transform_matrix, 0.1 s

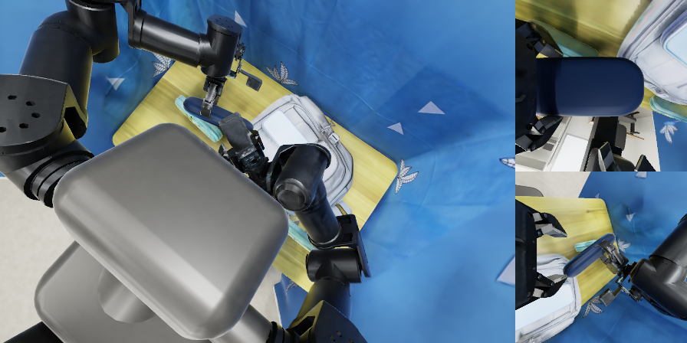R 232 110 256, 24 62 -75, 93 -36 1, 76. L 251 259 182, -79 -18 -59, -50 -36 78, 105. Camera 138 -40 893, 10 8 -99, 64 -77 0
right matrix: 0.267 0.932 0.244 0.232 0.698 -0.362 0.617 0.110 0.664 0.006 -0.748 0.256; gripper: 0.076
left matrix: 0.355 -0.503 -0.788 0.251 -0.914 -0.364 -0.179 0.259 -0.197 0.784 -0.589 0.182; gripper: 0.105

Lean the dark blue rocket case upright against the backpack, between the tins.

right matrix: 0.127 0.966 0.225 0.214 0.761 -0.241 0.602 0.106 0.636 0.095 -0.766 0.270
left matrix: 0.270 -0.418 -0.868 0.236 -0.934 -0.332 -0.131 0.239 -0.233 0.846 -0.480 0.190; gripper: 0.084
